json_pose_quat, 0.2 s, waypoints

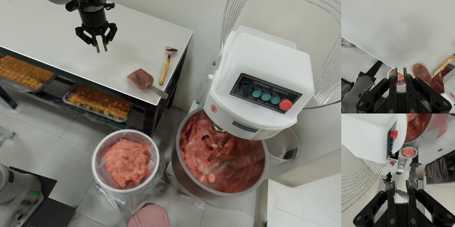R 408 -366 1187, -1 73 -68, -96 -19 -19, 38. L 508 330 941, 10 -1 -99, 56 -82 6, 22. Camera -14 7 1423, 56 0 -83, 24 -96 16
{"right": {"position": [0.408, -0.366, 1.187], "rotation": [0.313, -0.732, 0.553, 0.244], "gripper": 0.038}, "left": {"position": [0.508, 0.330, 0.941], "rotation": [0.018, 0.954, 0.297, 0.047], "gripper": 0.022}}

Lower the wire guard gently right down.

{"right": {"position": [0.429, -0.446, 1.191], "rotation": [0.381, -0.570, 0.637, 0.351]}}
